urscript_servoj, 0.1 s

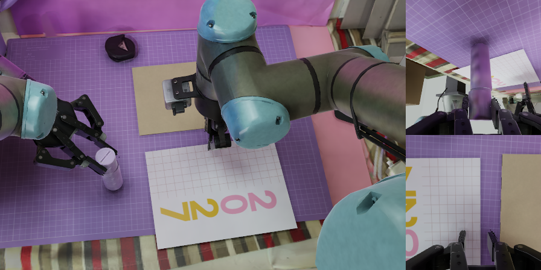R joints 102 -78 121 -133 -90 97, 434 -77 50, 0 0 -100, 99 10 0, 33. L joints 75 -74 123 -114 -148 -240, 365 110 110, -43 -76 -48, 87 -50 1, 31. Camera 1 14 847, 48 -8 -88, -7 -100 5
servoj([1.7799, -1.3618, 2.1071, -2.3147, -1.5748, 1.6911]) # right
rq_move(160) # right
servoj([1.3130, -1.2894, 2.1418, -1.9854, -2.5898, -4.1801]) # left
rq_move(165) # left

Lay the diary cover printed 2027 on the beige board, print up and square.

servoj([1.7799, -1.3610, 2.1077, -2.3163, -1.5748, 1.6911]) # right
rq_move(161) # right
servoj([1.3144, -1.2875, 2.1429, -1.9873, -2.5899, -4.1805]) # left
rq_move(254) # left
